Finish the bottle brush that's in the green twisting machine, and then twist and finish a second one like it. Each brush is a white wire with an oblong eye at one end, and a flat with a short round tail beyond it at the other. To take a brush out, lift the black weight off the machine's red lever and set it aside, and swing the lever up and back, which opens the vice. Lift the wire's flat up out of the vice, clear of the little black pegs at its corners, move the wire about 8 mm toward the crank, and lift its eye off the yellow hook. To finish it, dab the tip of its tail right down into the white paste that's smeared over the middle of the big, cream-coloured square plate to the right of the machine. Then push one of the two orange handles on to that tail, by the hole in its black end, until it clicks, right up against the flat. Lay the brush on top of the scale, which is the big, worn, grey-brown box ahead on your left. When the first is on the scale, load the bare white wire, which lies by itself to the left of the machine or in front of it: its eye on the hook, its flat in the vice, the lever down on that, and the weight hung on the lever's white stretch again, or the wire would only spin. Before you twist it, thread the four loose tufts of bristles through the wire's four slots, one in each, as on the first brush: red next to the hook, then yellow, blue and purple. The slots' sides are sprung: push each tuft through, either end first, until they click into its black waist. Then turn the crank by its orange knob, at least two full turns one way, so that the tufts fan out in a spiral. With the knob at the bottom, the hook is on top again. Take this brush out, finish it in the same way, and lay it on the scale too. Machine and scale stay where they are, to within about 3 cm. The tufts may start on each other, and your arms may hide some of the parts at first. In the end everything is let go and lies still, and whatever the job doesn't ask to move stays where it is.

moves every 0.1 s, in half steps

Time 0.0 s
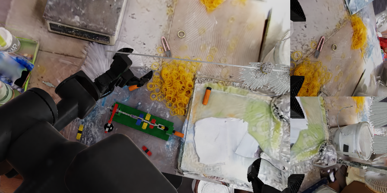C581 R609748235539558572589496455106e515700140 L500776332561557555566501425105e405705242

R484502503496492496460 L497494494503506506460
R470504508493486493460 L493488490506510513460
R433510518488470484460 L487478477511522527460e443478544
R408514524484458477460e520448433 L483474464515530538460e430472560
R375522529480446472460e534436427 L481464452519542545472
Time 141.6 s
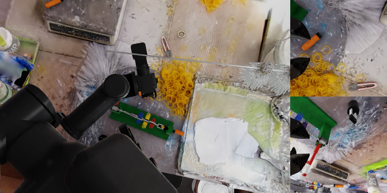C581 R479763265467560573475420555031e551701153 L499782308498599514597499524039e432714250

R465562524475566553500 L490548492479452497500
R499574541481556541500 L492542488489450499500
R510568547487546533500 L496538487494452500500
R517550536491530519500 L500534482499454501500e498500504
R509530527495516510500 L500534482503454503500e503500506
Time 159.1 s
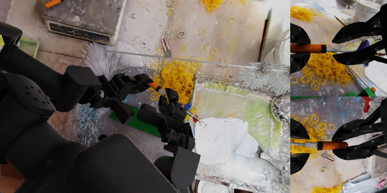C581 R518762296491574567550445567029e533712169 L504761306571564528458571444020e394673310

hold
R502494496
R502488490
R503478476501500501500
R506474465501502504500
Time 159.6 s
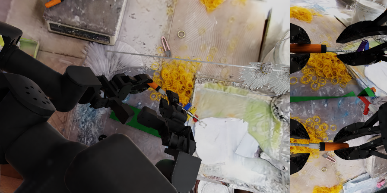C581 R519759292491574567550445567029e535710165 L504761306571564528458571444020e394672310

R513484440499504511500 L488500511497496503490
R518494422502504517500 L475500520494492503490
R529518398500506524500 L450498546490486501490
R534534386500508530500 L430498560486482502490
R542544376498510531500 L408498586484476503490
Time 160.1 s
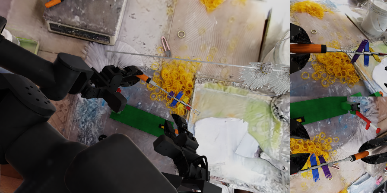C581 R524762270478569569564457563029e540699143 L493760315567569529464564432020e389661311

R543550372496508531500 L397496595480472502490
R546556369494508532500 L388498603481468503490
R546556369493508534500 L388498603481468503490
R545558368491508532500 L389498600481468503490
R545556371491506532500 L387498602484468503490
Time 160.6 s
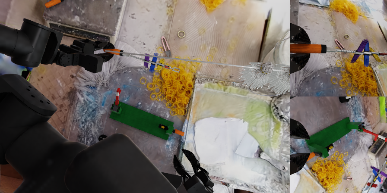C581 R532773238461562568578483560029e548683127 L466760338557575532485548414020e383640311

R539552384491506529500 L389498600484468503490
R536546400492506524500 L386500597483468502490
R524532428493504517500 L384498599484466503490
R519522453495502510500 L383500597484466503490
R511508482 L390498596487468501490
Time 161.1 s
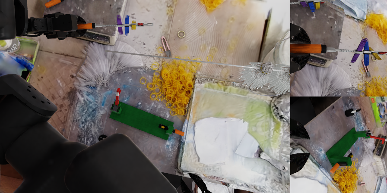C581 R538782219453558566581500558029e549681126 L439760361547582534511532406020e382633309

R506502497 L390500596489468502490
R498498504 L410514579491472502490
R498498504 L432526562493478501490
L463538536494488500490
L476542524500494500490
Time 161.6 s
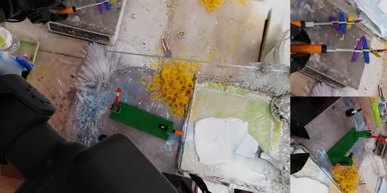C581 R539782219453558566581500558029e549681127 L422766376540585535528525407020e383639310

L492538510
L494534503
L497520503
L497510503
L496504504
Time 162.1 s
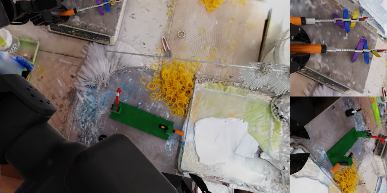C581 R539782219453558566581500558029e549681127 L421771377540585536529525408020e384645311

L497502500
hold
hold
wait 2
L497500503501498501514
L496498504501498501511
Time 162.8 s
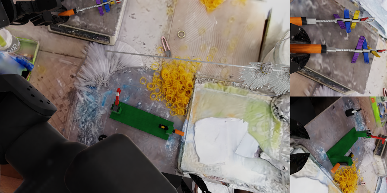C581 R539782219453558566581500558029e549681127 L421772377539585536529526408023e384645311

L499498501500500500509
hold
L497494500
L494486497
L489472491
